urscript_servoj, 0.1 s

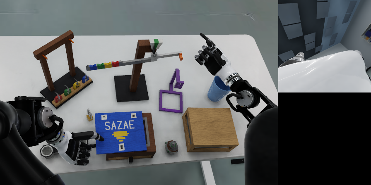R joints 47 -15 43 44 -3 10 6, 614 -150 196, 55 45 71, 81 -9 -58, 94, tips -44 97 190, -35 204 195, -49 123 148, -68 130 137, -88 137 128. L joints -92 37 59 -83 -58 -17 30, 313 200 27, 30 -91 -28, -9 26 -96, 36, tips 36 108 189, 39 180 201, 43 125 148, 65 130 140, 85 134 133. Camera 21 201 850, 50 -15 -86, -7 -99 13
servoj([0.8168, -0.2628, 0.7546, 0.7609, -0.0463, 0.1824, 0.1123]) # right
rq_move(0) # right
set_thumb([-0.044, 0.097, 0.190]) # right
set_index([-0.035, 0.204, 0.195]) # right
set_middle([-0.049, 0.123, 0.148]) # right
set_ring([-0.068, 0.130, 0.137]) # right
set_little([-0.088, 0.137, 0.128]) # right
servoj([-1.6086, 0.6471, 1.0269, -1.4457, -1.0170, -0.2933, 0.5248]) # left
rq_move(159) # left
set_thumb([0.036, 0.108, 0.189]) # left
set_index([0.039, 0.180, 0.201]) # left
set_middle([0.043, 0.125, 0.148]) # left
set_ring([0.065, 0.130, 0.140]) # left
set_little([0.085, 0.134, 0.133]) # left

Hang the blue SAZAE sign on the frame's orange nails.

servoj([-1.6127, 0.6483, 1.0270, -1.4477, -1.0151, -0.2977, 0.5248]) # left
rq_move(165) # left
